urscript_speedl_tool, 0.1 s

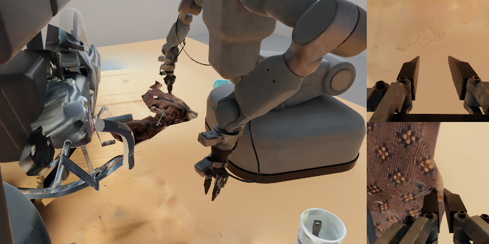R -92 780 1786, -1 100 -2, 68 2 73, 9. L 88 674 693, -17 98 -10, -54 0 84, 35. Camera 800, 0 49 87, 100 0 0

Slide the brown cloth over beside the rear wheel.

speedl(in_tool([-0.009, 0.000, 0.001, -0.01, -0.02, 0.12]), a=5) # right
rq_move(255) # right
speedl(in_tool([0.000, 0.000, 0.000, 0.00, 0.00, 0.00]), a=5) # left
rq_move(166) # left
